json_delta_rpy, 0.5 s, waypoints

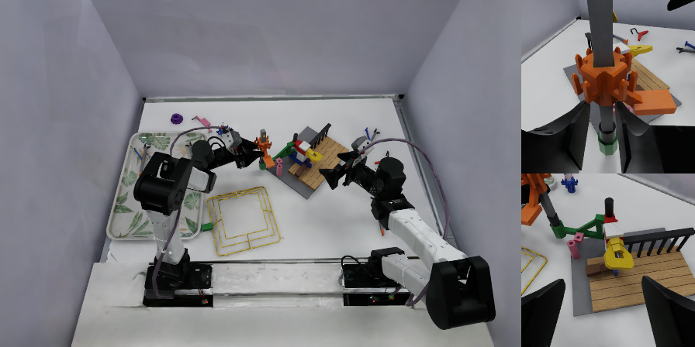R 308 -173 191, 75 64 -16, 65 -76 0, 82. L 383 55 158, 34 -93 10, -94 -34 -3, 27. Camera -173 54 959, 50 0 -87, -1 -100 0

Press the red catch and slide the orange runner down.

{"right": {"grip": 1.00}, "left": {"position": {"x": -10.9, "y": 23.4, "z": -6.9}, "rotation": {"roll": 0.2, "pitch": 0.2, "yaw": 0.0}, "grip": 0.41}}
